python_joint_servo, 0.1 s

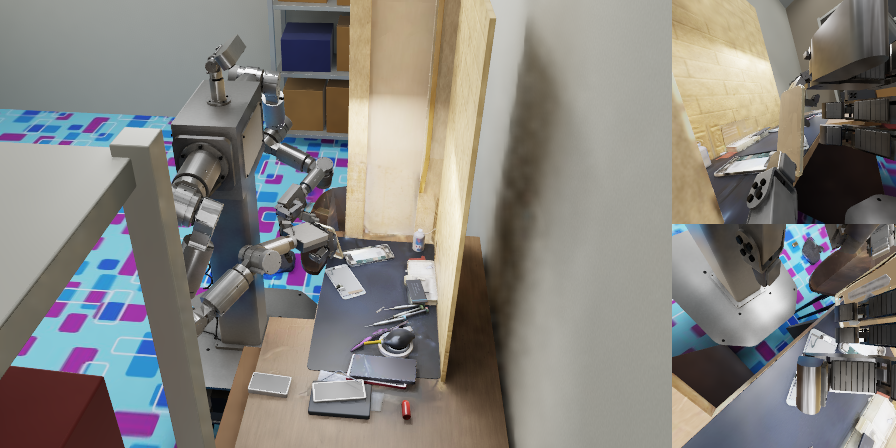R joints -111 78 -152 125 149 27 16, 241 -50 82, -16 17 -97, -94 -34 10, 88, tips -60 -45 148, -86 -144 146, -63 -165 144, -6 -90 64. L joints -84 -62 -68 93 -100 -91 18, 231 108 80, 86 -48 -19, -45 -87 20, 48, tips -58 81 130, -64 134 124, -43 162 129, -11 105 33. Camera 494 -1623 1291, -8 82 -56, 99 10 0
right.servo_j([-1.941, 1.365, -2.661, 2.189, 2.606, 0.463, 0.286])
right.gripper.move(0.088)
right.move_thumb(-0.060, -0.045, 0.148)
right.move_index(-0.086, -0.144, 0.146)
right.move_middle(-0.063, -0.165, 0.144)
right.move_ring(-0.006, -0.090, 0.064)
left.servo_j([-1.464, -1.076, -1.190, 1.627, -1.738, -1.583, 0.318])
left.gripper.move(0.048)
left.move_thumb(-0.058, 0.081, 0.130)
left.move_index(-0.064, 0.134, 0.124)
left.move_middle(-0.043, 0.162, 0.129)
left.move_ring(-0.011, 0.105, 0.033)

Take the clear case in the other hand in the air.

right.gripper.move(0.090)
right.move_index(-0.085, -0.144, 0.146)
right.move_middle(-0.063, -0.166, 0.144)
left.servo_j([-1.482, -1.083, -1.181, 1.616, -1.724, -1.589, 0.332])
left.gripper.move(0.045)
left.move_thumb(-0.058, 0.084, 0.128)
left.move_index(-0.063, 0.132, 0.123)
left.move_middle(-0.042, 0.160, 0.128)
left.move_ring(-0.011, 0.105, 0.032)
